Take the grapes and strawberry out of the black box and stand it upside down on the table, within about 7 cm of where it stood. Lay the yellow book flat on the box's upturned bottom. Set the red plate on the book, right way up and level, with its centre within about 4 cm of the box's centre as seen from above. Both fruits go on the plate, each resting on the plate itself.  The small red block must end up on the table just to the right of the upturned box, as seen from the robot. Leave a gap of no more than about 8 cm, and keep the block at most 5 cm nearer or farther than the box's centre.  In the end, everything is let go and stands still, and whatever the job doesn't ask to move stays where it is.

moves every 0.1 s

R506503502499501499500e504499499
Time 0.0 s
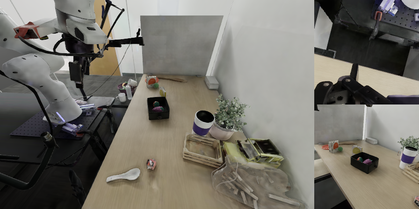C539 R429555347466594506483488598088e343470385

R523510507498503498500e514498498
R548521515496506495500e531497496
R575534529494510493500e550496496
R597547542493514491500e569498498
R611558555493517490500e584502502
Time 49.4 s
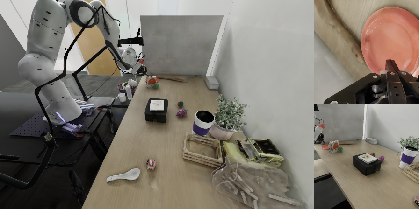C539 R480623517566571523433570477000e405499427

hold
hold
hold
hold
R507506500
R514513500
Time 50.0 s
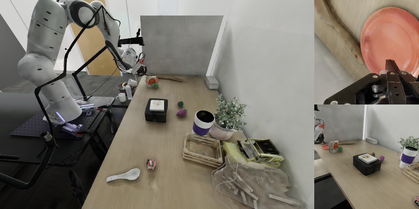C539 R481624517567571522432570477000e406500427

R520520501
R522525502
R517526504
R511525505
R506522505
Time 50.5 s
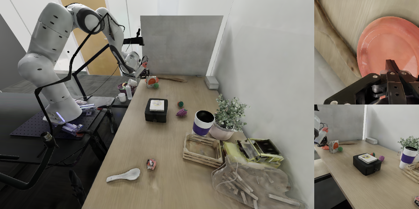C539 R486632516567572520432570477000e410506429

R503518505
R501511505
R501505504
R501501504
R500501503
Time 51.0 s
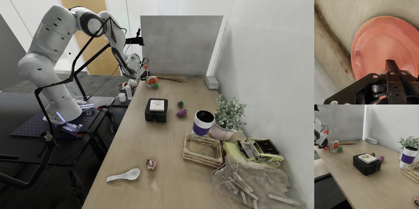C539 R487635517566572520432569476000e412509430

R490501501
R481501499
R471500496
R463500492
R457500488
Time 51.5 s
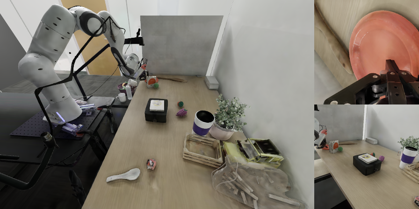C539 R483635518567571523433571477000e410508431

R453500485
R452500482
R452500481
R452500480
R452500479
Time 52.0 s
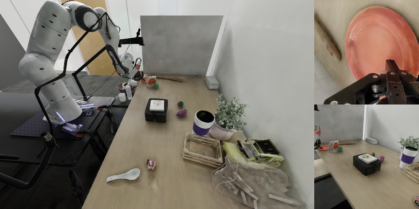C539 R471635517567571523433571477000e406503431

R457499480
R462499481
R472499483
R480499486
R486499487
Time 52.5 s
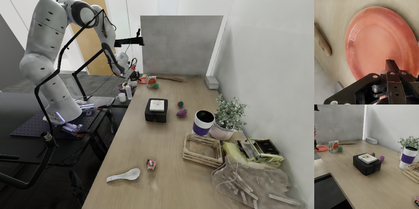C539 R462635515567571522433570477000e402499431

R489499489
R490487489
R490475490
R488463489501500498500
R486453490502500496500
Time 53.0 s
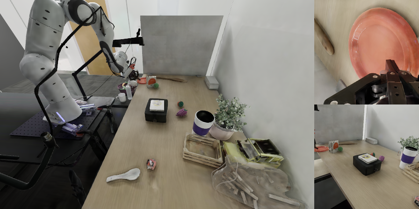C539 R460631514567570523434571477000e400496430

R474463485504500488500
R464477479507501481500
R461490479507500480500
R463496482507500483500
R477494488505499489540
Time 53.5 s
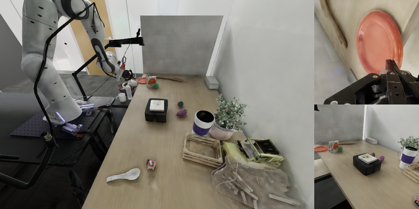C539 R449627509580555526448584482001e392491430

R490491493503499494540
R499490496502500497540
R502489497502500499532
R501490498502500499523
R500491497501499499514
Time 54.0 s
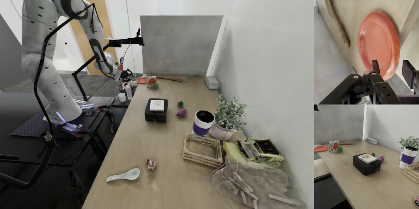C539 R448627508581552527451586483038e390491431

R500493497501499499506
R500495497
R499498498
R499499499
hold
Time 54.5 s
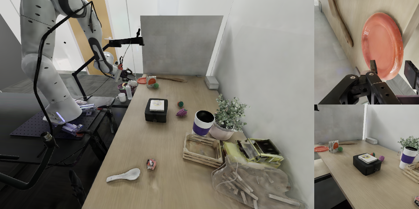C539 R448624507582551528452586483043e389489430

hold
hold
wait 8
R500512500
R500522500
R504529501
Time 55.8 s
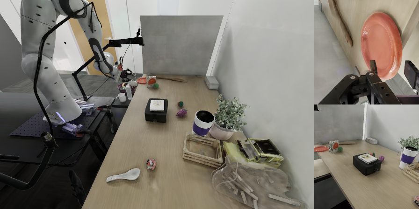C539 R447626507582550528453587483043e390490430

R508534503
R516530507
R522524510
R524518510
R523514510
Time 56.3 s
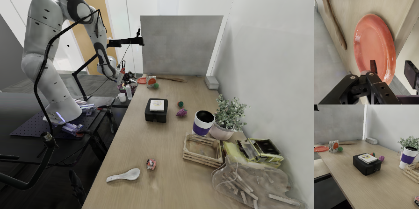C539 R452632508582550528453587484043e395495433

R515511508
R509510506
R504510505
R502510503
R502509503498500502460
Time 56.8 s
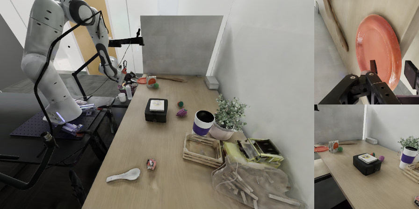C539 R455633509582549528453587485042e397497434

R502509503498500502460
R502508503498500502460
R502506502498500501469
R500504501498500501478
R499501501499500500488
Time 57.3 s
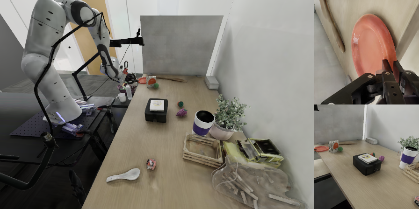C539 R456635510582551528452586484010e397498435

R498501500499500500490
R497501499500500500490
R498501498500500501490
R498501498
R498501498
R498501498
R498501498
R498501498
R498501498
R498501498
R498501498
R498501498
R499501498
R491491498501498498490
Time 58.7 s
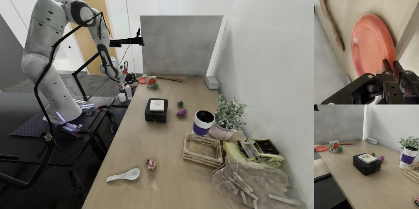C539 R455635510581551528452586483010e397498435

R484481498502496495490
R475467497503493492490
R470453498505491489490
R474431498506490487490
R480412497508489486491
